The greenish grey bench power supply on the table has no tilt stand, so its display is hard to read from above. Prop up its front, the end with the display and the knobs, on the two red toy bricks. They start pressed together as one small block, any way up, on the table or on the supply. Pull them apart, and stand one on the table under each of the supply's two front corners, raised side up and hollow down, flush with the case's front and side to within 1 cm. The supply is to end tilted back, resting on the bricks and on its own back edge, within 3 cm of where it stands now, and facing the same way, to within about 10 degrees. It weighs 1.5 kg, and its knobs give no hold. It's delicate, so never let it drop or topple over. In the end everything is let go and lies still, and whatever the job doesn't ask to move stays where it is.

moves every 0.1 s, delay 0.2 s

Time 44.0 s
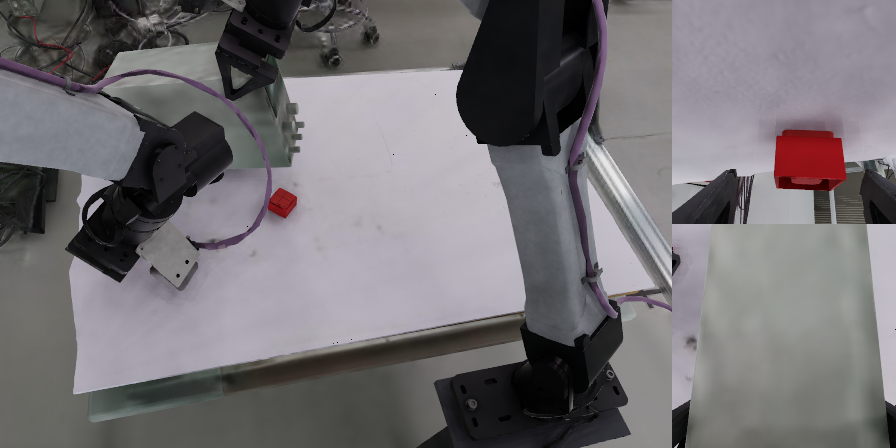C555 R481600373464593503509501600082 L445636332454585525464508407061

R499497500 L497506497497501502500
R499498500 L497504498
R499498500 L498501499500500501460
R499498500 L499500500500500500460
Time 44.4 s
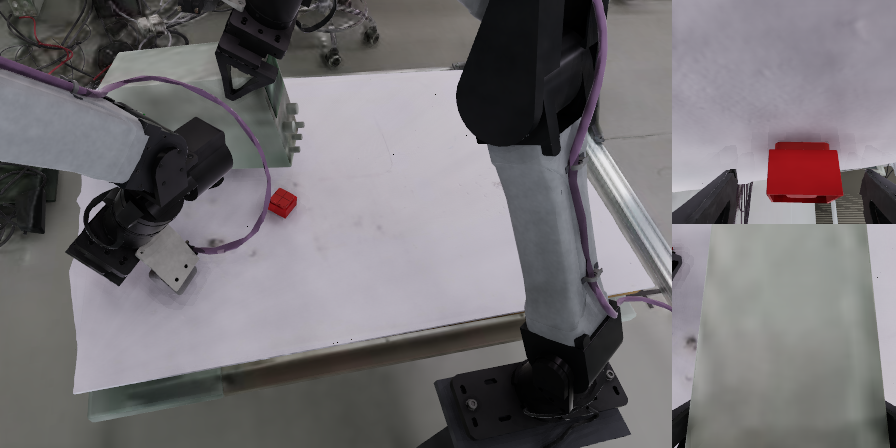C555 R481600373464593503509501600082 L445637332453585524463505407061

R499498500 L500500500500500500471
R499498500 L500499500500500500485
R499498500 L501499500500500500485
R499498500 L500499500500500500485
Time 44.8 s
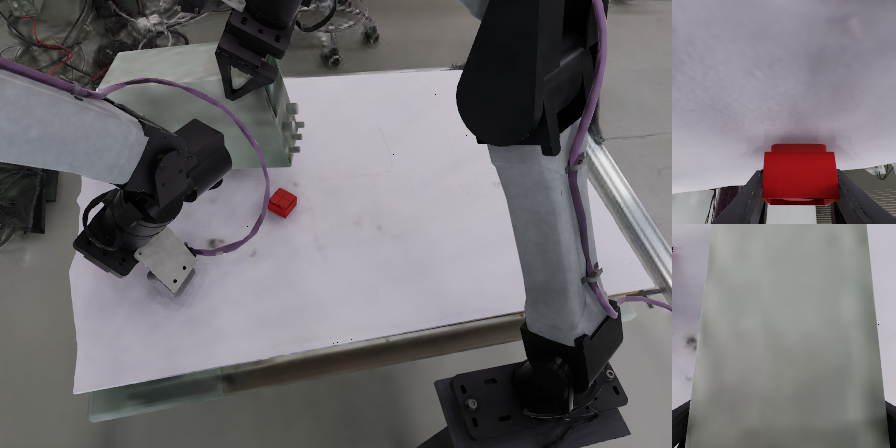C555 R481600373464593503509501600082 L444638331453585523462505407030

R499498500 L500494500
R500498500 L501488500
R500498500 L504473499
R500498500 L507459498
R500497500 L514449497499499495490
R500497500 L518445493497497492490
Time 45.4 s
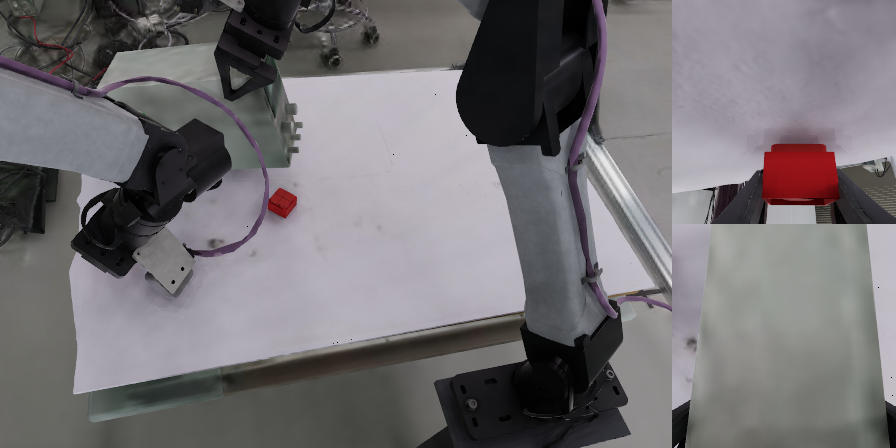C555 R481600372463593503509501600082 L444636331452585522462502407030

R500497500 L520458487489495483490
R500497500 L519472482481492477490
R500498500 L518486479476491469490
R500497500 L518491479474490463490
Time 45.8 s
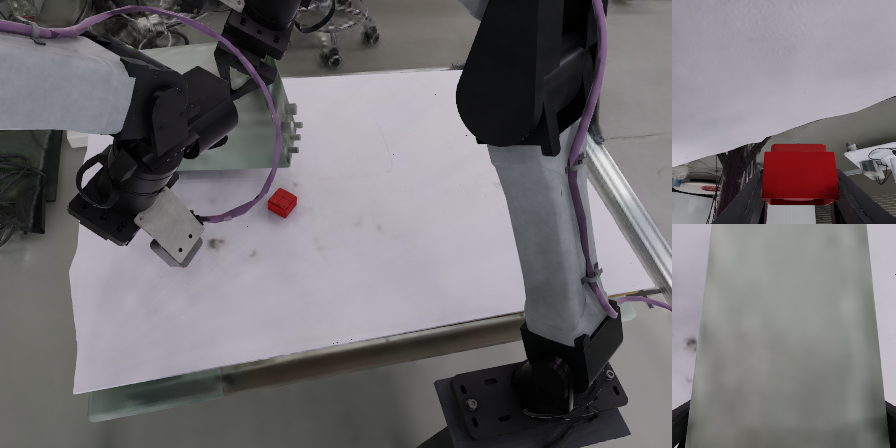C555 R481600372463593503509501600082 L449622332459589519464504407030

R500498500 L523495479476492458490
R500497500 L529494480478493454490
R500498500 L533493482482494451490
R500498500 L535491484485494449490
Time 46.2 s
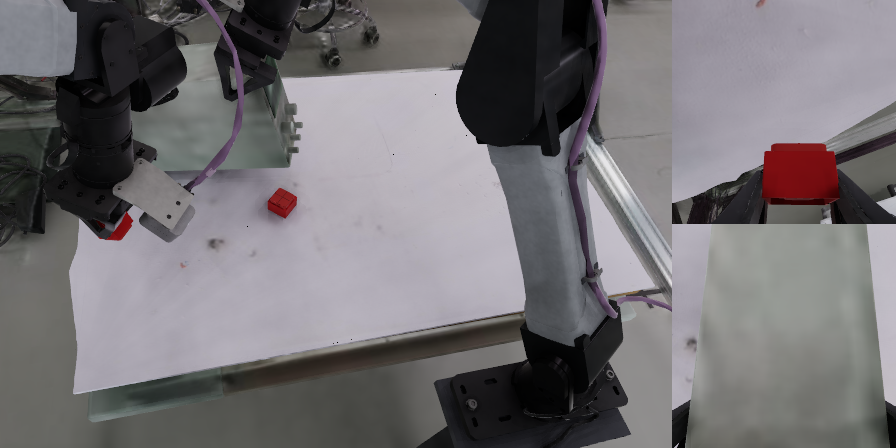C555 R481600372463593503509501600082 L449621330488599496476493403030

R500498500 L536491484489493448490
R500498500 L537489487494492447490
R500498500 L538487492499491446490
R500498500 L538482498505490446490
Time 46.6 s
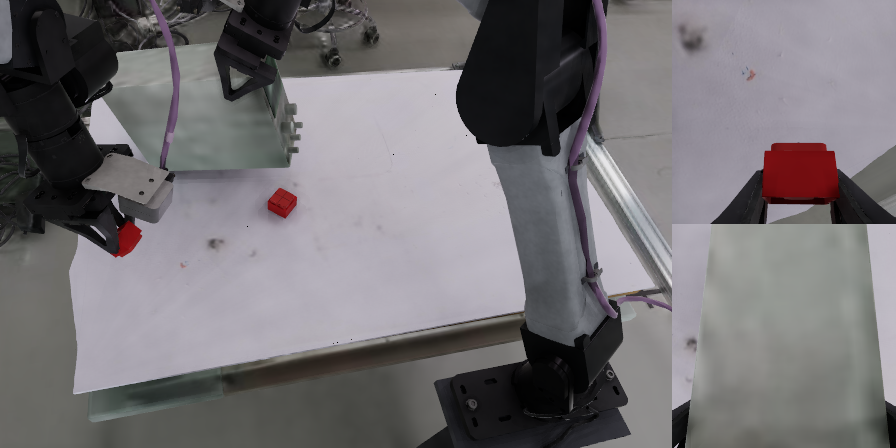C555 R481600372463593503509501600082 L453623325531593481482486403030

R500498500 L538486502508490451490
R500498500 L537490504511491457490
R500498500 L534501506511494468490
R500498500 L529510508510496477490
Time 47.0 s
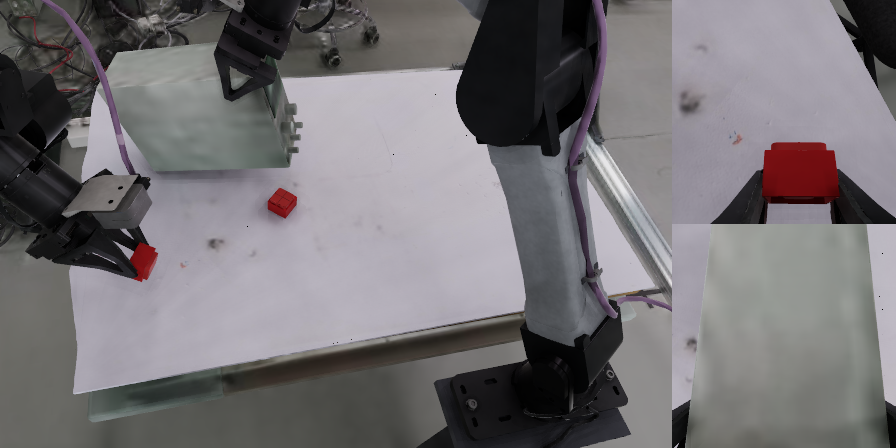C555 R481600372463593503509501600082 L458626320569571484489488401030

R501498500 L522514511508497484490
L518517509506498488490
L513510508504499491490
L511502507503499492490
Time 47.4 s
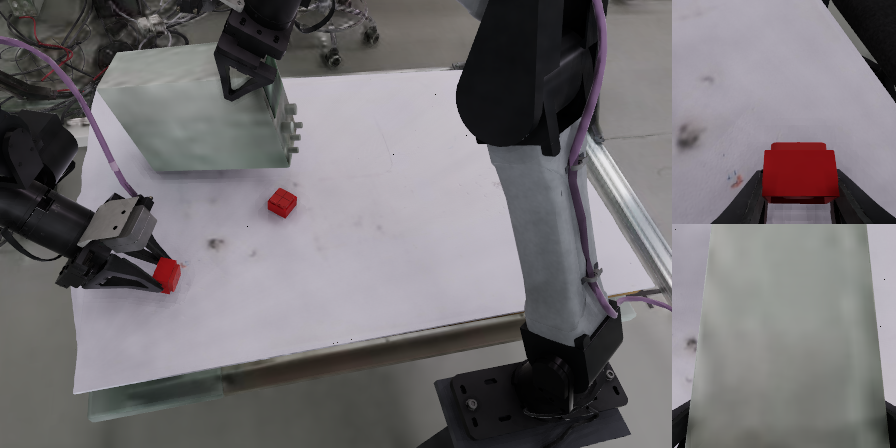C555 R481600372463593503509501600082 L463632320580559491491496400030

L510495506502499492490
L510492504501500493490
L509492501500500493490
L509492499499500493490
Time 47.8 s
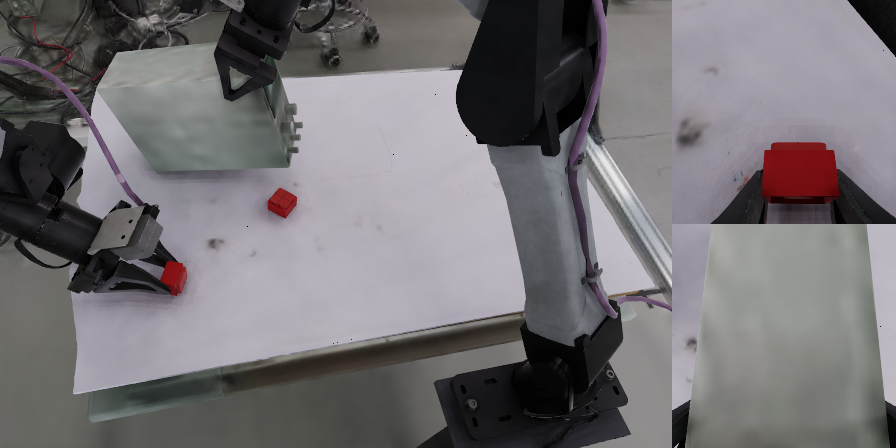C555 R481600372463593503509501600082 L464636321581558494492500400030

L509492499499500493490
L509492499499500493490
L507493499499500494490
L505495499499500496490
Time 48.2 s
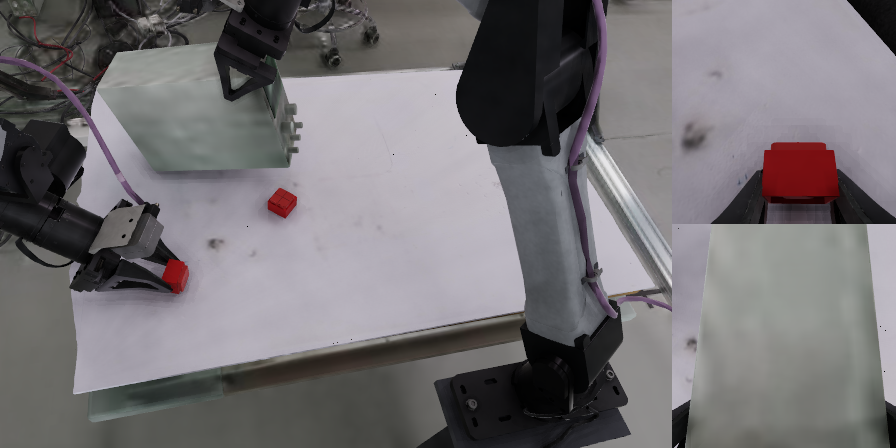C555 R481600372463593503509501600082 L465636322582557494492501400030

L503497499
L501498500
hold
hold
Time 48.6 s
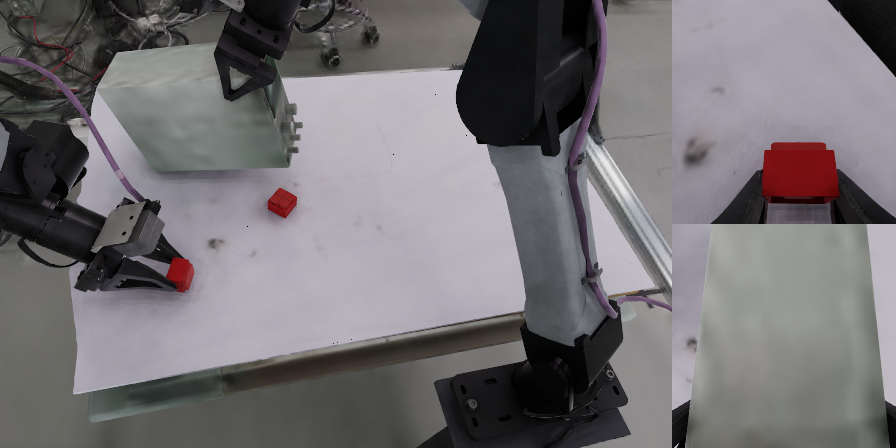C555 R481600372463593503509501600082 L466634321584553494492501400030

hold
L499505499
L499509499
L499512499
L499513499
L499509501
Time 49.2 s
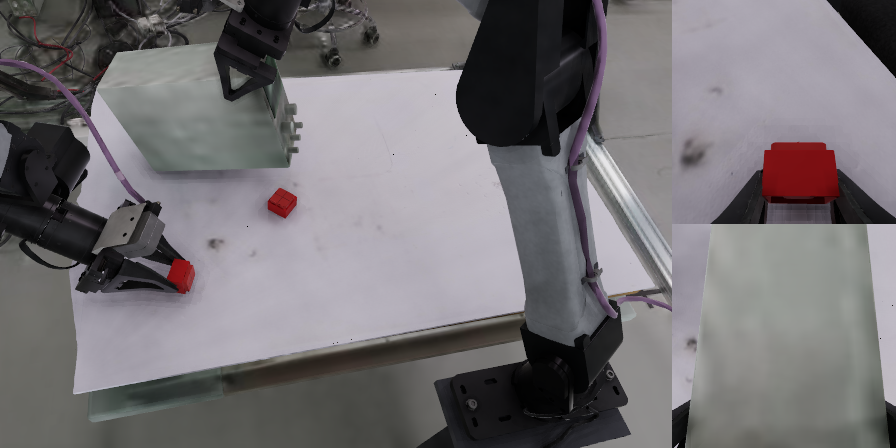C555 R481600372463593503509501600082 L466635321585553493492500400030

L500505502
L500502502
L499502501
hold
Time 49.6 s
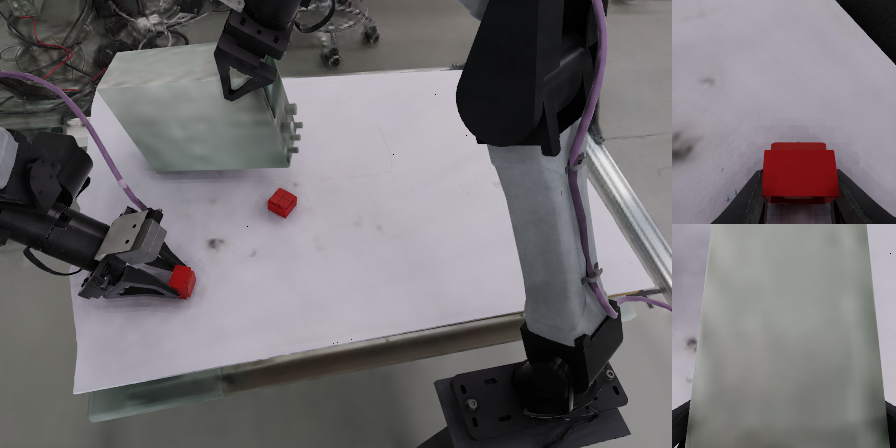C555 R481600372463593503509501600082 L466638321585553493492500400030

hold
hold
hold
L499501500500500501523
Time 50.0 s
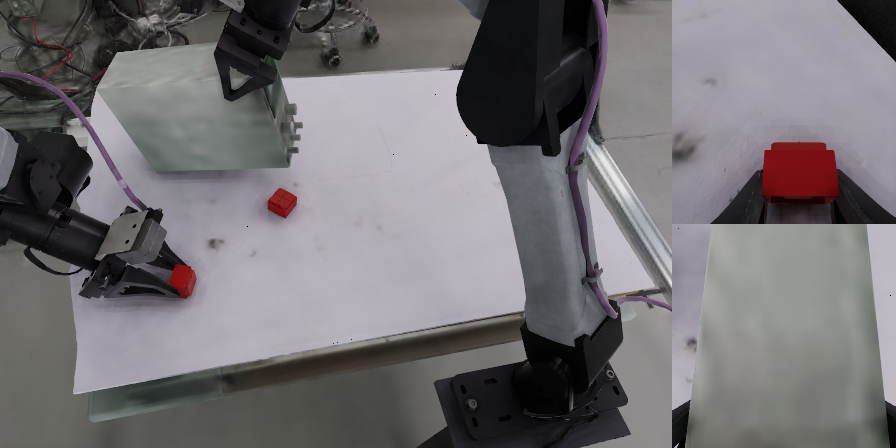C555 R481600372463593503509501600082 L466638321585553493492500400030

L499501500500500501523
L499501500500500501517
hold
hold
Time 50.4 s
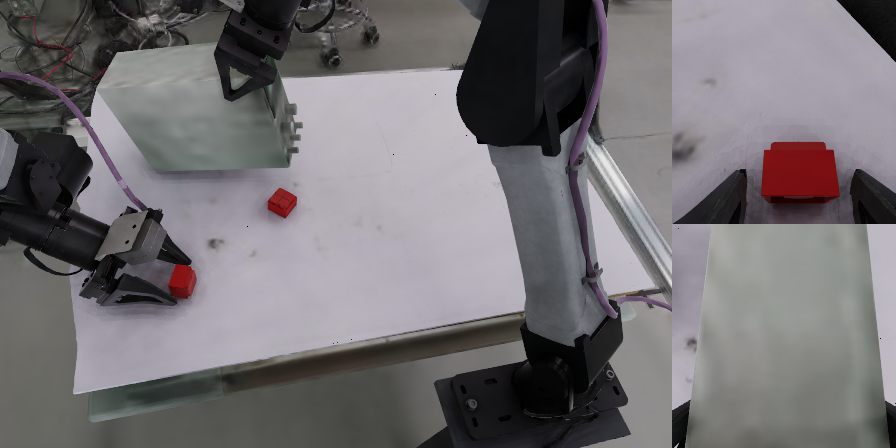C555 R481600372463593503509501600082 L466638321585553493492500400052

hold
L496498501
L494494501
L486485502
L479476504
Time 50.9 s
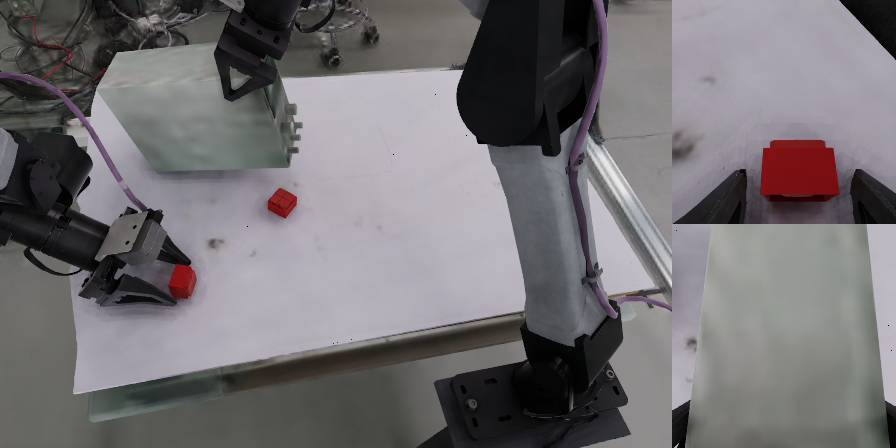C555 R481600372463593503509501600082 L466638321584553493492500400052

L476463506
L478453504
L486450495499504504511
L492452488494506509511
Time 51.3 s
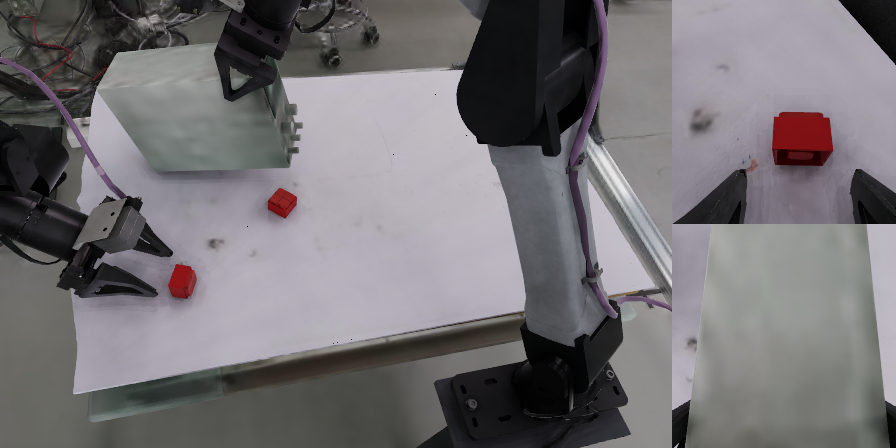C555 R481600372463593503509501600082 L460633323584554494494499400052

L494465479488508519506
L494477473484510527500
L493487470482511536500
L490493470482510542500
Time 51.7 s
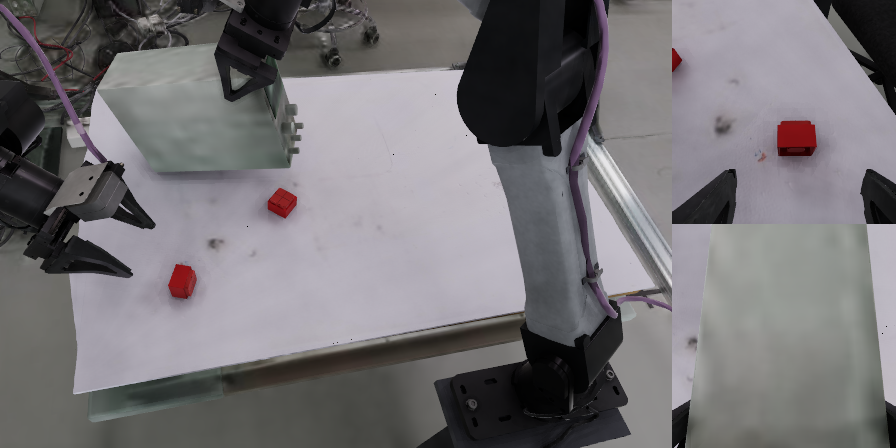C555 R481600372464593502509501600082 L457621322578562489489496401062

L490494475487507547500
L490494479492505549500
L493493487499503550500
L496492494505502550500
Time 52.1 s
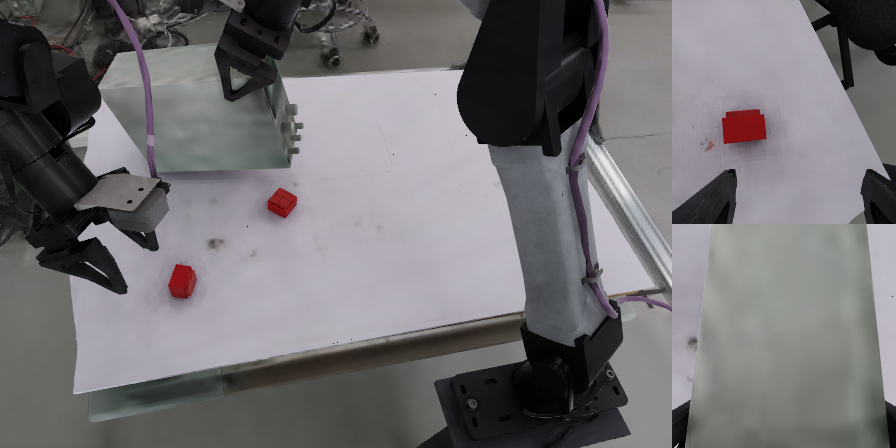C555 R481600372464593502509501600082 L459621316547583470481477405062

L502493503512501549500
L505495508517500548500
L510498515522499545500
L512497520527499542500
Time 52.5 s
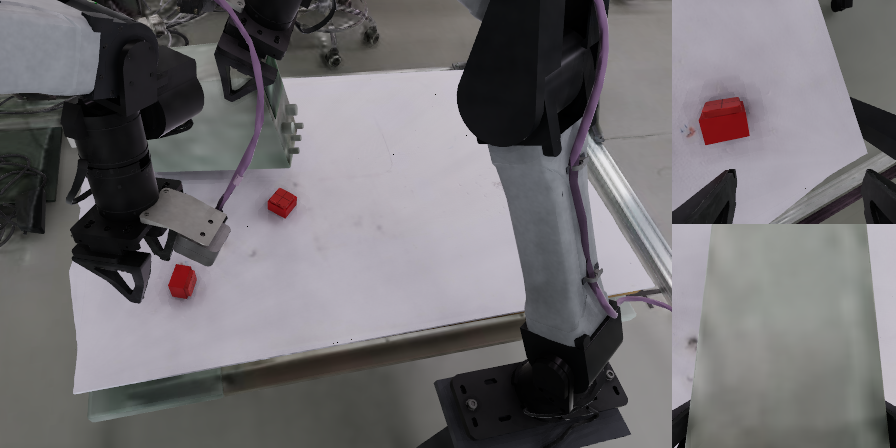C555 R481600372464593502509501600082 L465620313503597474484475405062

L511495522528499534500
L510494522527499528500
L501492517520498519500
L496492514514497513500
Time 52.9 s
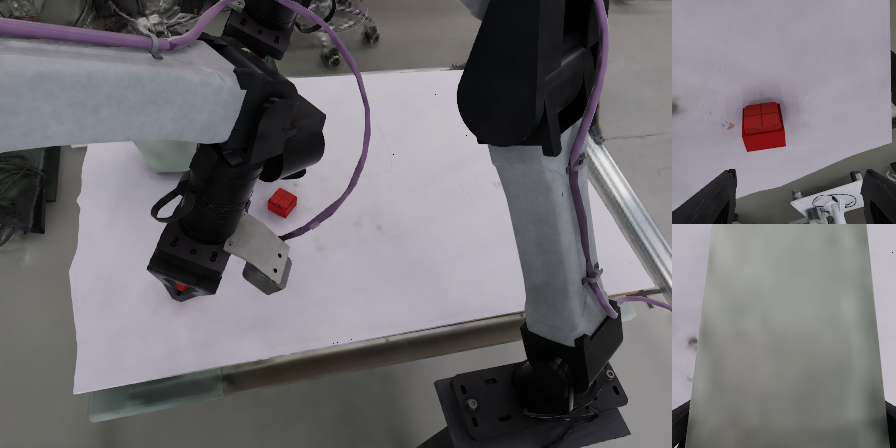C555 R481600372464593502509501600082 L475622316468595497485492401062

L492491510508497508500
L493491507505498506500
L495493505503499505500
L495494503502500504500
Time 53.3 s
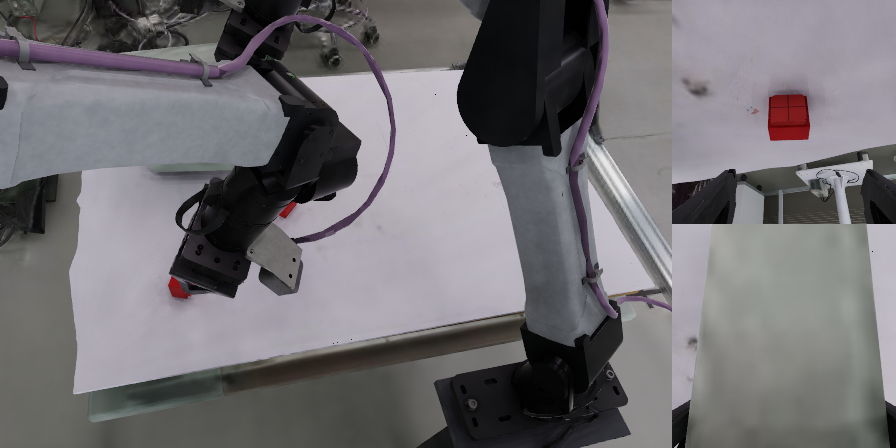C555 R481600372464593502509501600082 L476622319458590508487503401062

L495494503502500504500
L495494503502500503500
L497494502
L498496502
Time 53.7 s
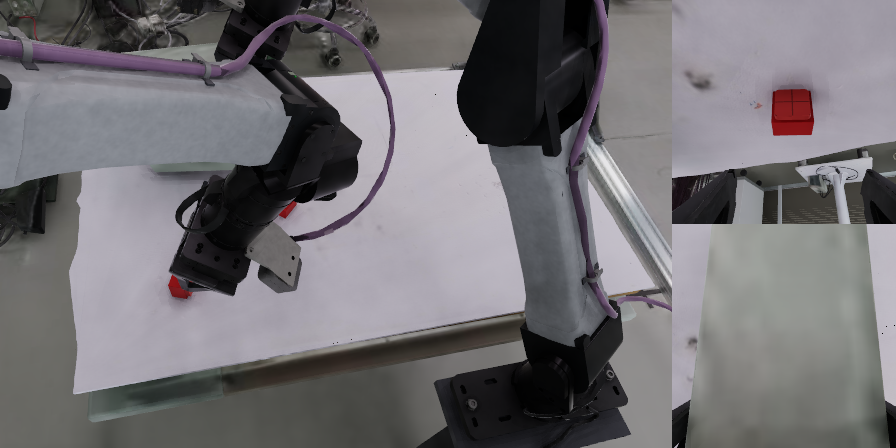C555 R481600372464593502509501600082 L476621320456589509487504401062

L499498501
hold
hold
hold
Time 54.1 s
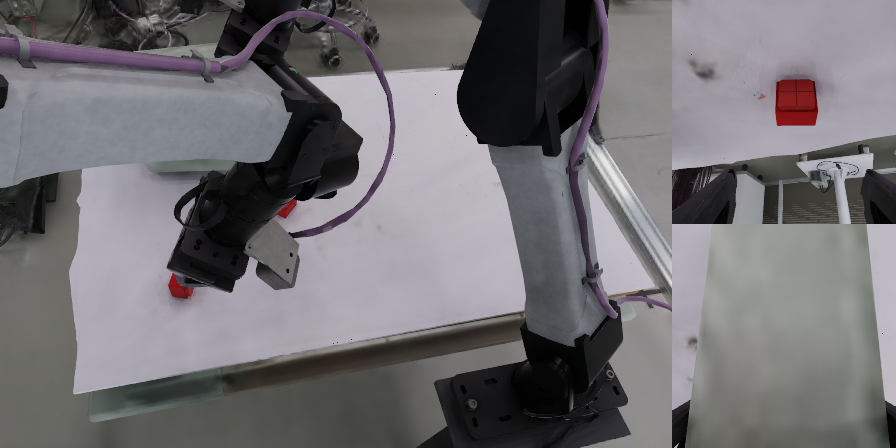C555 R481600372464593502509501600082 L475620320455589510487505401062

hold
L499506500
L497511500
L493523500500499500500
L491534501
L490539503
L491539505501499498500
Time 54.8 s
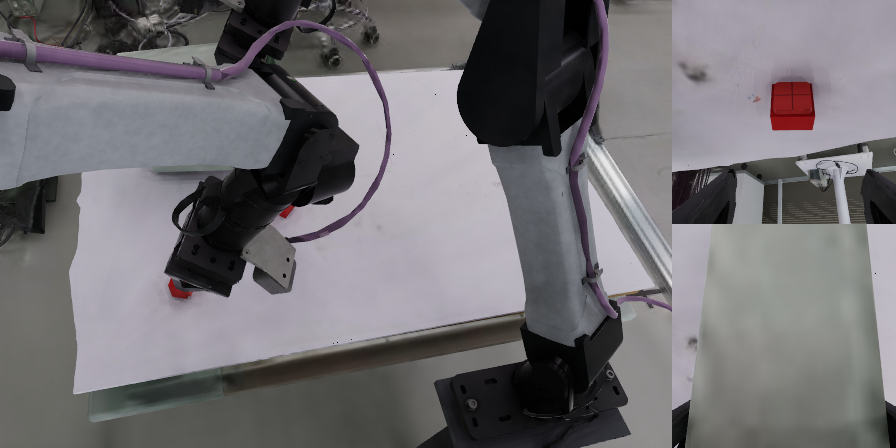C555 R481600372464593502509501600082 L473623319453588509488504401062

L494533506502500497500
L495527507502500497500
L498520506502501497500
L499515505501501498500
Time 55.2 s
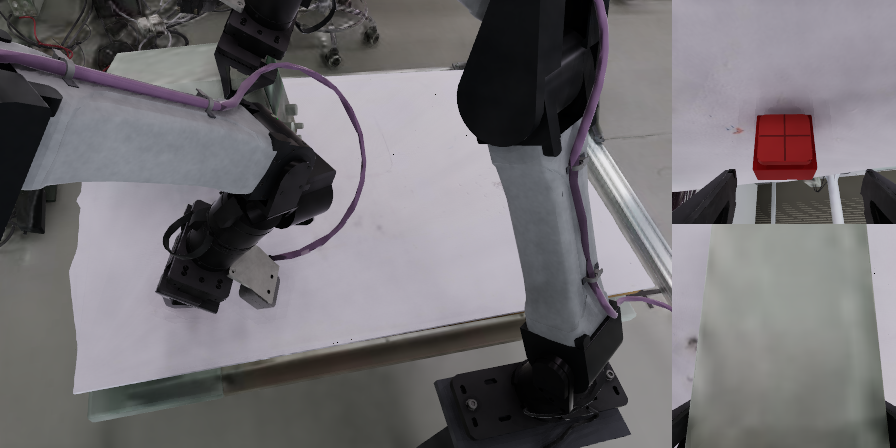C555 R481600372464593502509501600082 L469633319452588507490503401062

L499511503
L499508502
L498507501
L498506501
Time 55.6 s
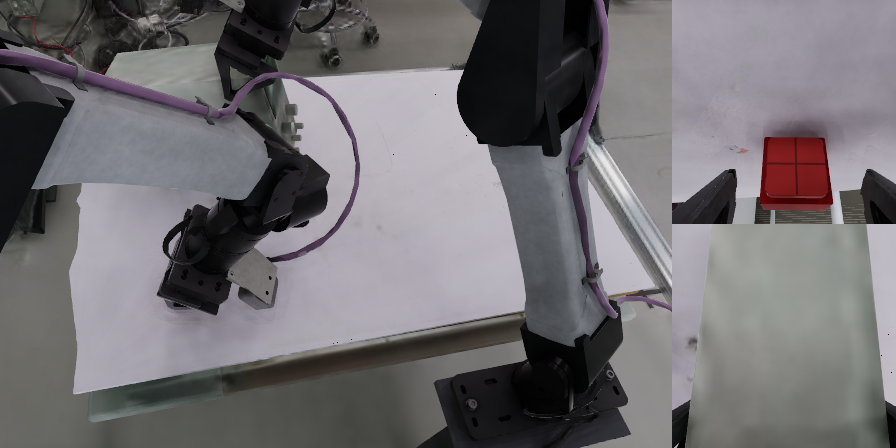C555 R481600372464593502509501600082 L469636320454588508491505401062

L498505500
L499504500
L500503500
hold
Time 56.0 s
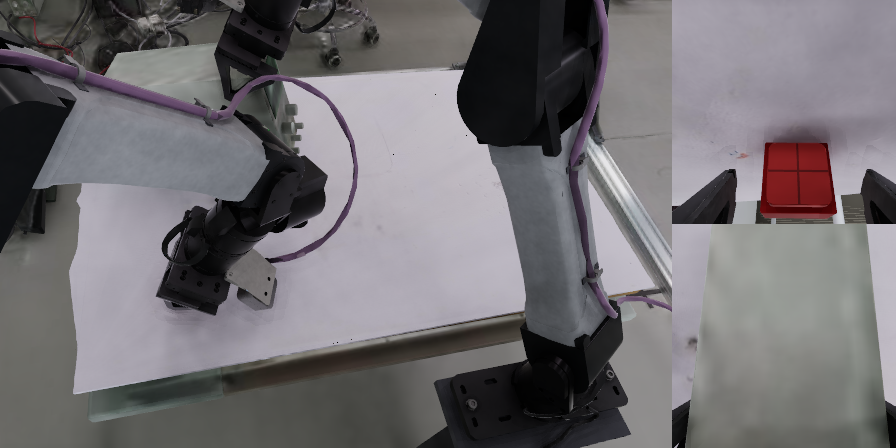C555 R481600372464593502509501600082 L469637320454588508490504401062

L500501500500501500460
L500500500500500500460
L500500500500500500470
L500499500500500500485
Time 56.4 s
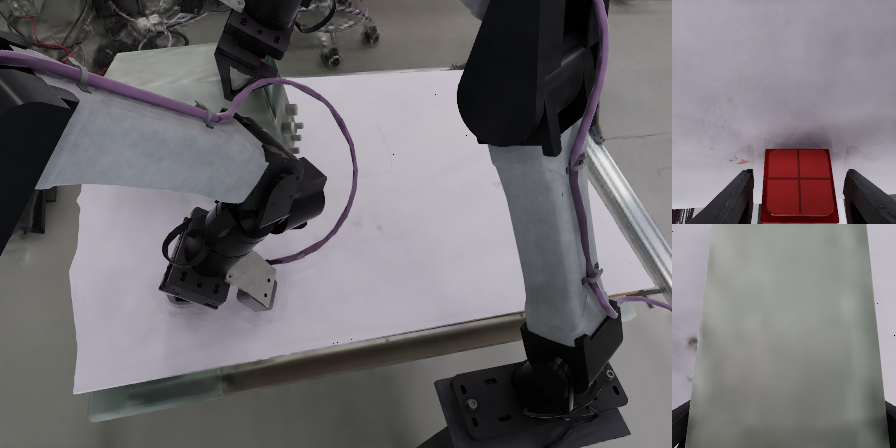C555 R481600372464593502509501600082 L469638321454589509489504401037

L500499500500500500485
L500499500500500500485
L500493500
L501488501
L503472503
L507456505
L511448509505497495490
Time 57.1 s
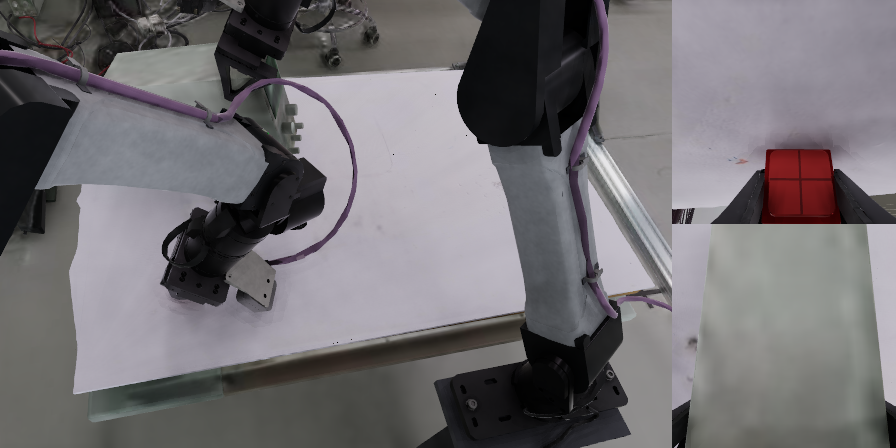C555 R481600372464593502509501600082 L469638320454588508489504401030

L511445509508494492490
L510455506515487484490
L511465507522481477490
L513479508526476468490
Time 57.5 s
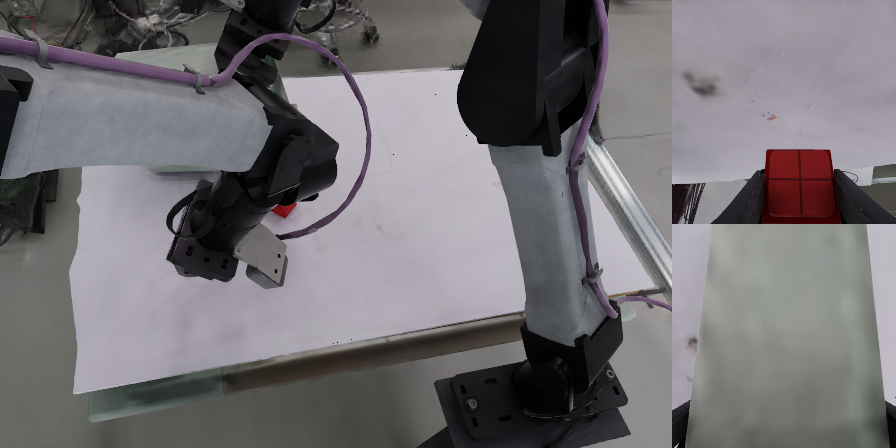C555 R481600372464593502509501600082 L472627324457590512491509401030

L517488511529473462490
L524492517531471457490
L530491522532471453490
L534488526532472450490
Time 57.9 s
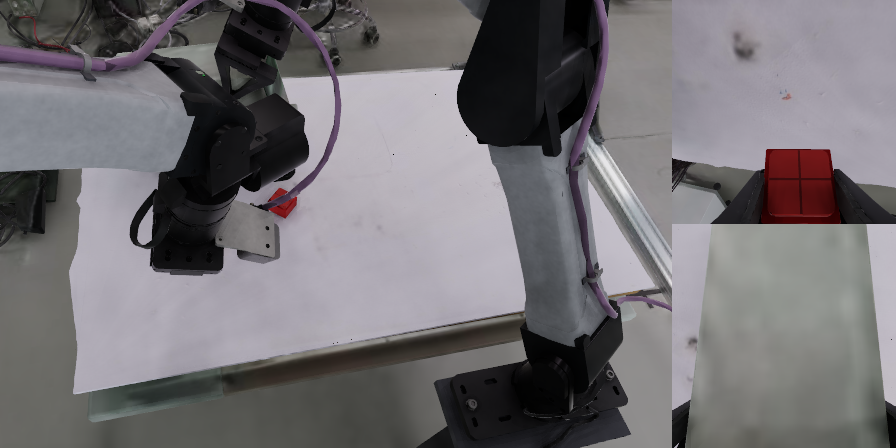C555 R481600372464593502509501600082 L470621323474593525515529406030

L536484529531473447490
L538480531530474444490
L539476532530476442490
L540472532529478441490
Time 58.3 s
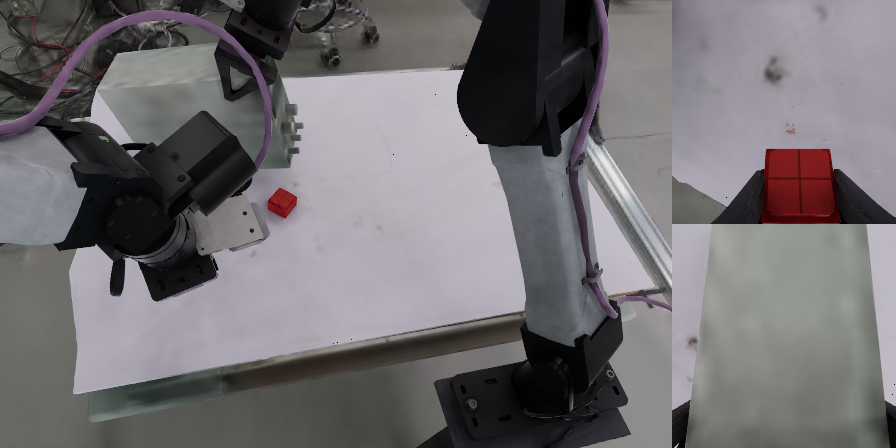C555 R481600372464593502509501600082 L471625323499590544551538423030

L540468533529480440490
L540470535527484444490
L540473535525488449490
L539484535520493461490
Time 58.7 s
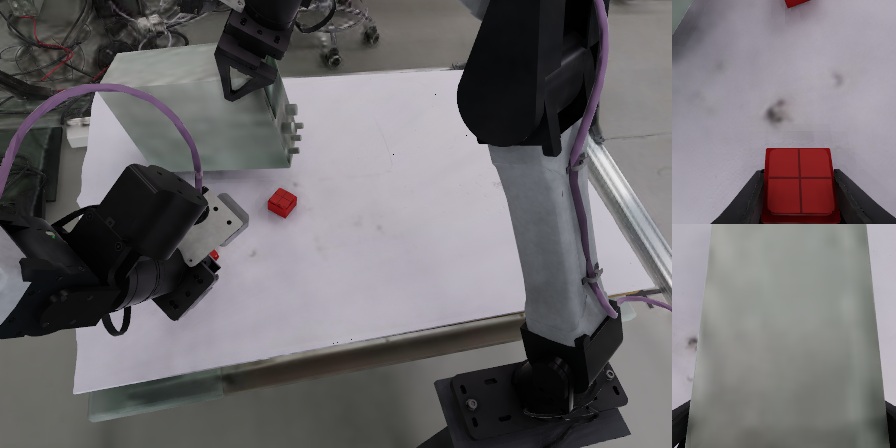C555 R481600372464593502509501600082 L473629325521575563580524444030

L538490534517496470490
L537487536516498476490
L535485537514499480490
L532483535512501484490
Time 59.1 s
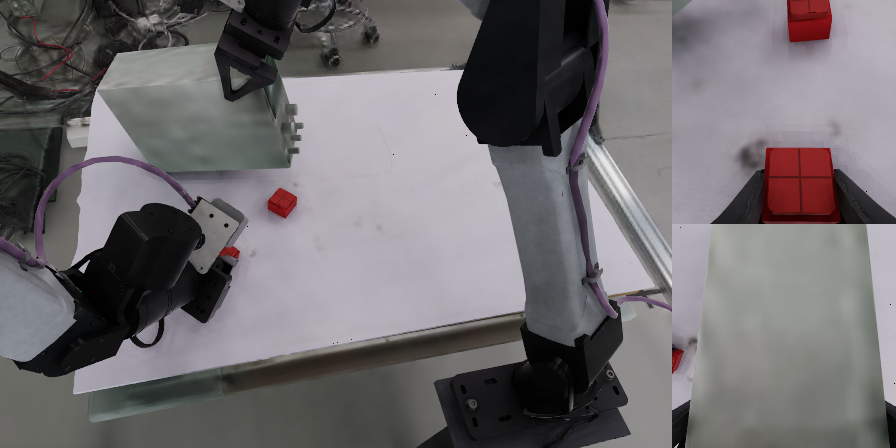C555 R481600372464593502509501600082 L479638330532562572588508454030

L526487530509501488490
L521488523507501491490
L518490519505502492490
L514490513504502493490
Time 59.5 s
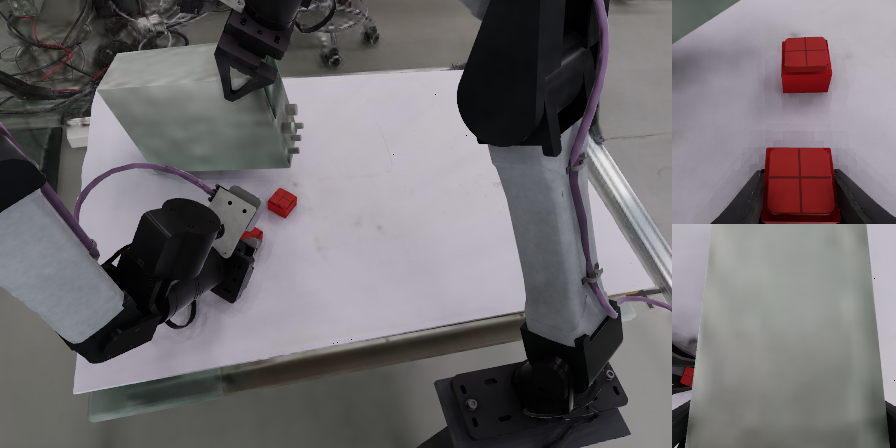C555 R481600372464593502509501600082 L485639339536553577590504456030

L511491510503502494490
L510490507503502495490
L509490505503501495490
L509490505503501495490
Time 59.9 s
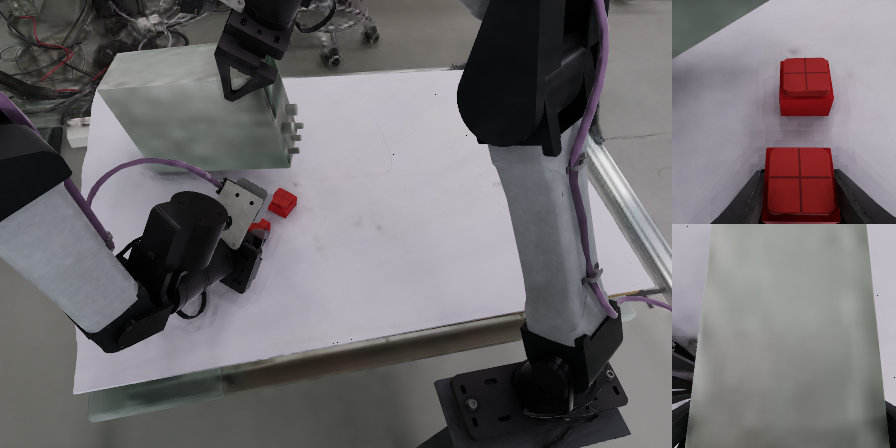C555 R481600372464593502509501600082 L487639342537551577590502456030

L508490505503501495490
L508490505503501495490
L508490504503501496490
L507491504503501496490
L506491504503501496490
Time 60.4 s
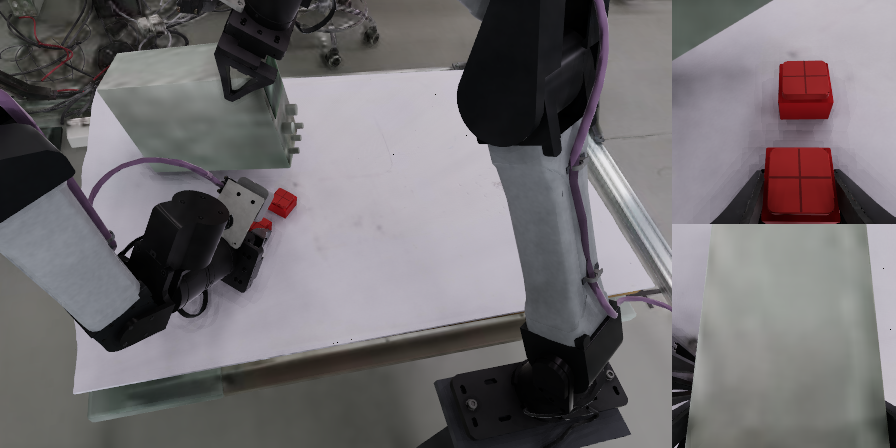C555 R481600372464593502509501600082 L488639342538551577589502455030

L504492503502501497490
L503495502
L501497501
L500497501
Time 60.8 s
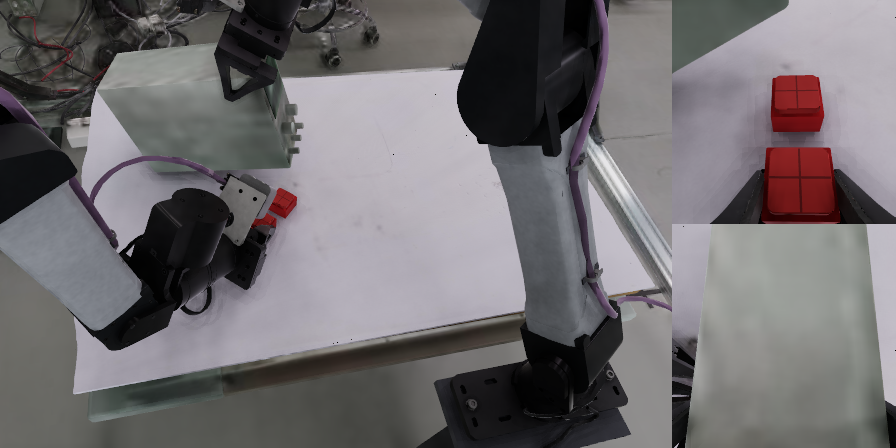C555 R481600372464593502509501600082 L489638343540549578589500454030

L500498501
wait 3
L500502500
L500505500
L501508500
L501512500
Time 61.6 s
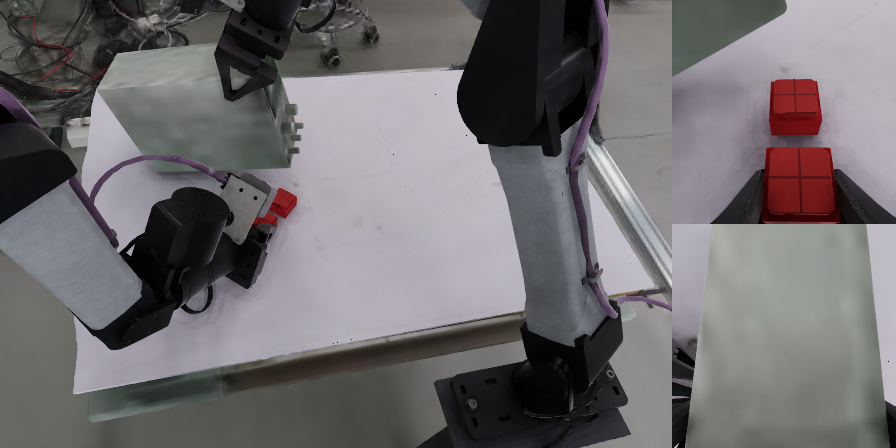C555 R481600372464593502509501600082 L489637343540548578589500454030

L500512499
L500509499
L500504499
L500504499
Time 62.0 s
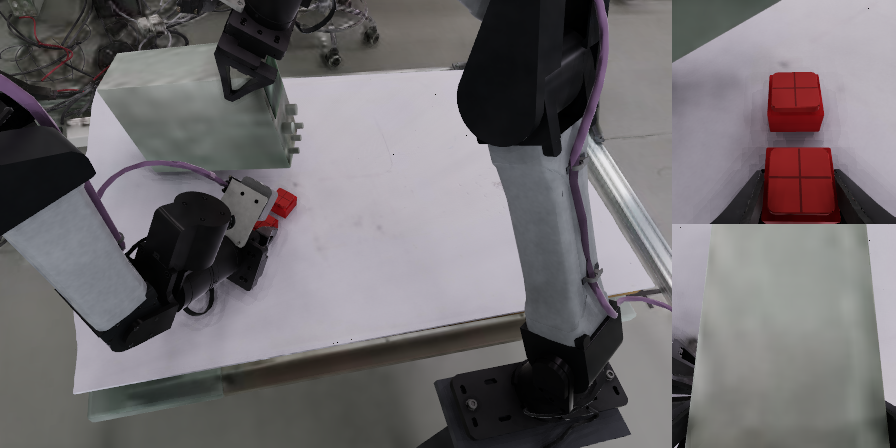C555 R481600372464593502509501600082 L490639344540548578589500454030

L500505498
L499505498
L499505498500500501514
L499504499500499501512
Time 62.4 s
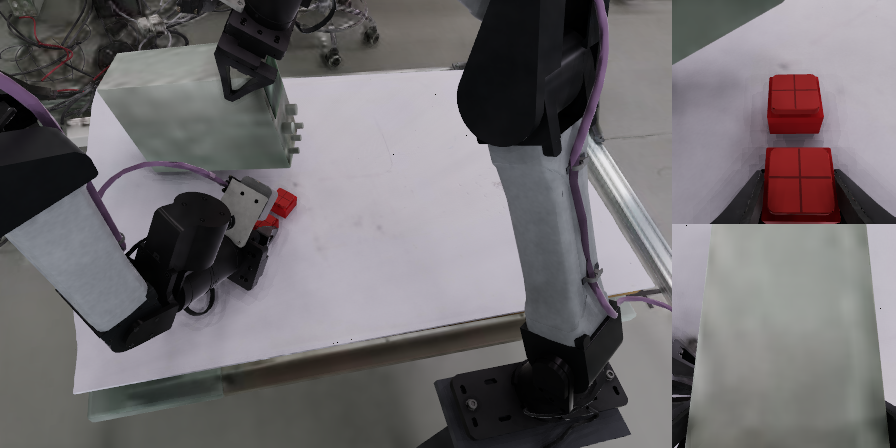C555 R481600372464593502509501600082 L490639344541548578589499454030

L499504498500499501509
L498503499
L498503499
L498503499
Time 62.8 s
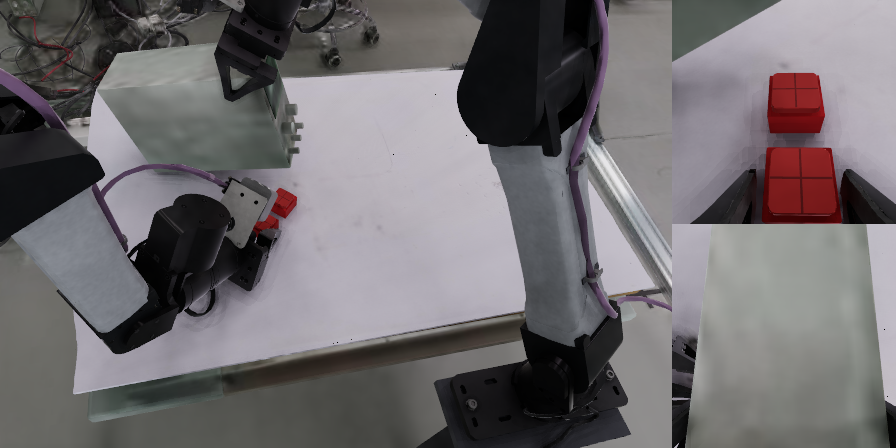C555 R481600372464593502509501600082 L490640344541547578589499454042

L497501495
L495500491
L491496481499499501500
L487491473498498501500
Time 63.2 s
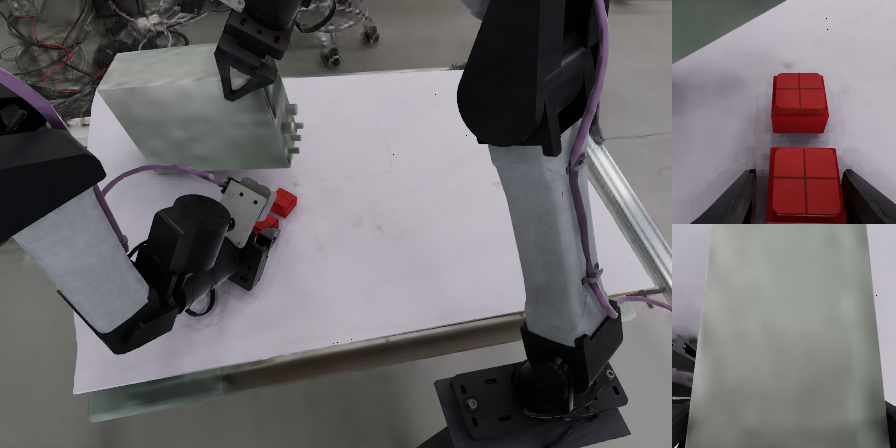C555 R481600372464593502509501600082 L489640344540547579589500455042

R499500499500501500490 L486485464498493501500
R499500497500503500490 L488478463499489500500
R499500496500503500490 L492479474501489499500
R498500492500508500490 L490478477501485499500
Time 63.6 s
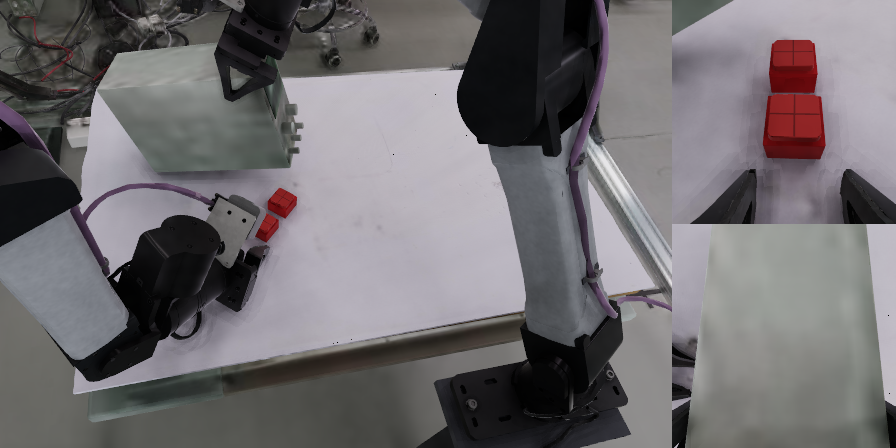C555 R481600372464593502509501600082 L486638334537549579590501457042

R498500488500511500490 L486482477500482500500
R498500489500510500490 L485486480500484501500
R498500488500512500490 L486489485500487501500
R498501487500515500490 L483495491499488502500
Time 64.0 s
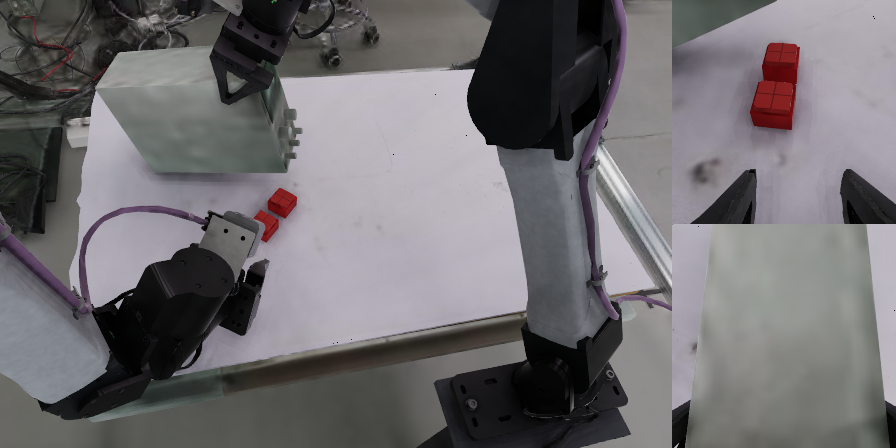C555 R481600370463593504515501599082 L487632325530547583594499466042

R498502485501518501490 L484498494499491502500
R498503484502519501490 L489497495500494501500
R499502490502515501490 L492497498500496501500
R500503494503514502490 L493497499
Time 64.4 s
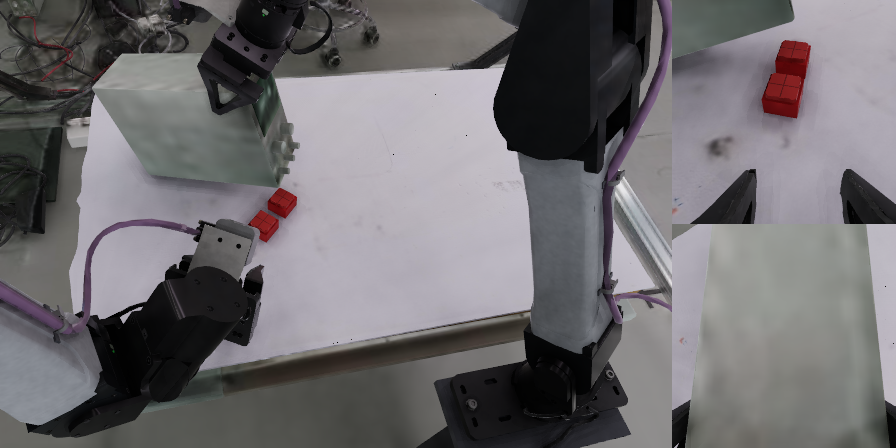C555 R480600365464593508526502597082 L485630322522548585597500475042

R500505498503513502490 L495496499
R500505499504513503490 L497495499
R500504501504511502490 L497495499
R500505502505510502490 L498498499
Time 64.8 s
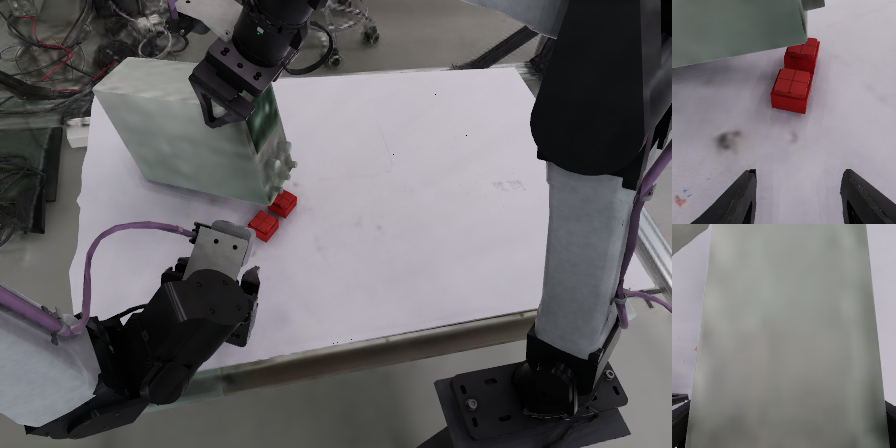C555 R480600360463592511536503593082 L484630322520548585597500477042

R501505502505510502490 L498500499
R501506502506510502490
R501505503506509501490
R500505505506508501490
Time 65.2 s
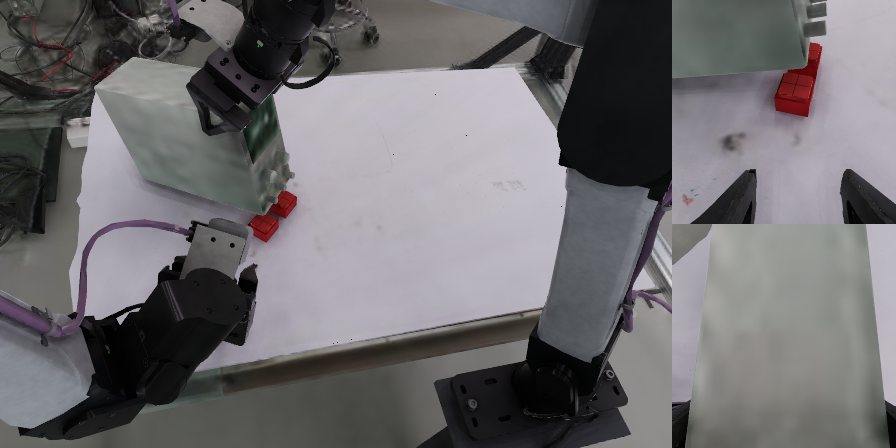C555 R480601357461591514542504591082 L483629322519548586598500478042

R500504508505506500490
R500504509505505500490
R500503510505505499490
R500503510505505499490
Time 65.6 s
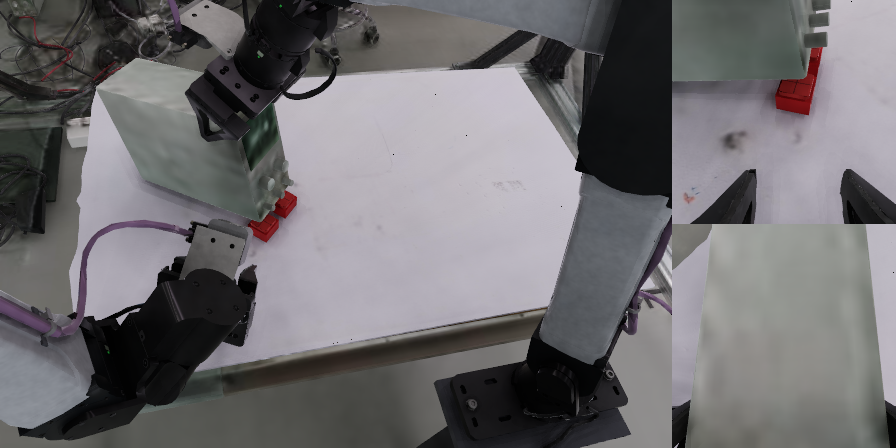C555 R480601356460590516545503589082 L483629322519548586598501478042

R500503510505505499490
R501503510505504499490
R501503511505504499490
R501503510504503499490
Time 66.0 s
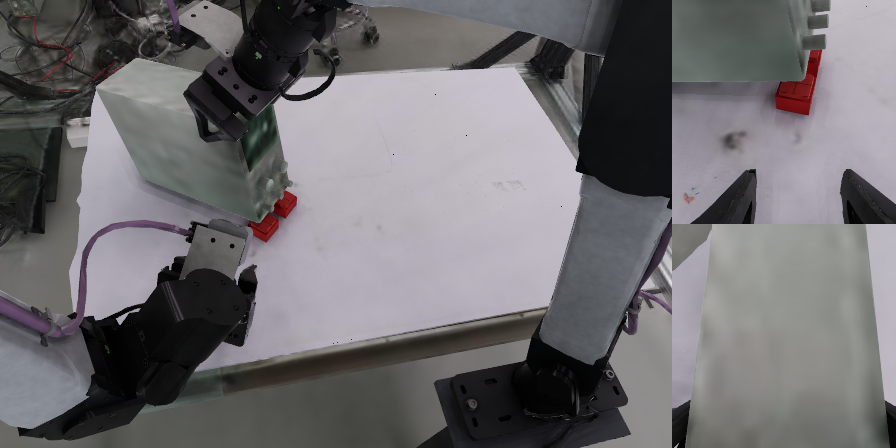C555 R480601355461590517546503589082 L483629322519548586598501478042

R500502508503502500490
R501502507
R501502505
R501501504
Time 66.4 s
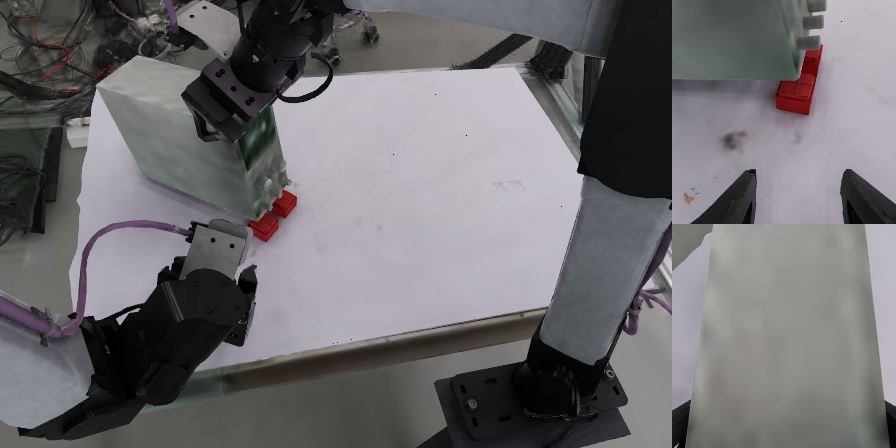C555 R480602356461590520547501588082 L483629322519548586598501478042

R501501502
R501501502
R501501502
R503502501
R505502500
R508502498
R511503495500499500490
